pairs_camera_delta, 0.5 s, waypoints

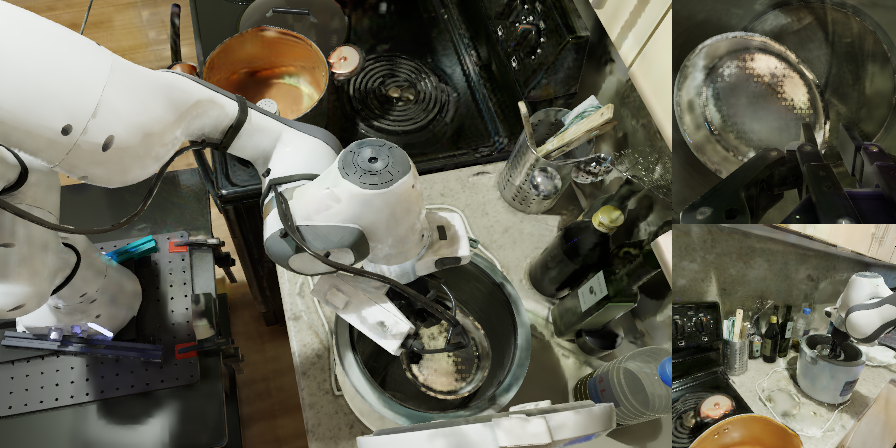R 110 136 837, 21 58 79, -72 -45 52, 24. Camera 989, 0 -44 -90

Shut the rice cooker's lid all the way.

position x=-30 y=-40 z=-210 rotation rx=+2.7 ry=+11.5 rz=+14.3 grip=+1
